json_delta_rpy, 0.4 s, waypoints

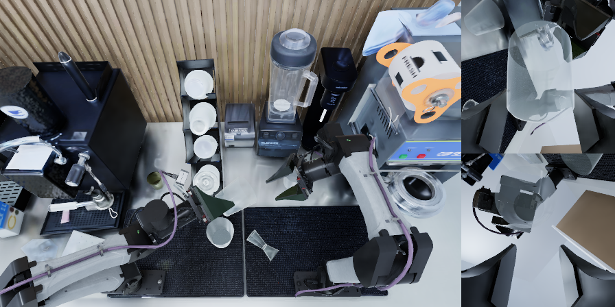R 206 -134 293, -5 83 -56, -63 -45 -63, 51. L 177 4 252, 56 -83 -3, -35 -27 90, 73. Camera -96 -33 920, 55 3 -83, 1 -100 -3

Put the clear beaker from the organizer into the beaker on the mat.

{"right": {"grip": 0.60}, "left": {"position": {"x": 10.9, "y": -14.0, "z": 28.0}, "rotation": {"roll": -12.1, "pitch": -7.3, "yaw": 2.3}, "grip": 0.67}}
